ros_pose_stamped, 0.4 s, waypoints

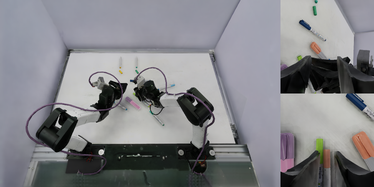R 369 21 31, 59 60 -54, 72 -70 1, 22. L 354 111 130, 93 -23 -28, 13 -49 86, 46. Camera -164 13 954, 50 -1 -87, 0 -100 1
right_pose: {position: {x: 0.3689, y: 0.0205, z: 0.0309}, orientation: {x: -0.806, y: -0.344, z: -0.445, w: 0.182}}
right_gripper: {position: 0.0216}
left_pose: {position: {x: 0.3544, y: 0.1112, z: 0.1304}, orientation: {x: 0.727, y: 0.335, z: 0.468, w: 0.376}}
left_gripper: {position: 0.0464}

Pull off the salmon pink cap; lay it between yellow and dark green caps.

right_pose: {position: {x: 0.3662, y: 0.0117, z: 0.0035}, orientation: {x: -0.815, y: -0.348, z: -0.426, w: 0.184}}
right_gripper: {position: 0.0214}
left_pose: {position: {x: 0.3543, y: 0.1111, z: 0.1304}, orientation: {x: 0.727, y: 0.335, z: 0.468, w: 0.376}}
left_gripper: {position: 0.0471}
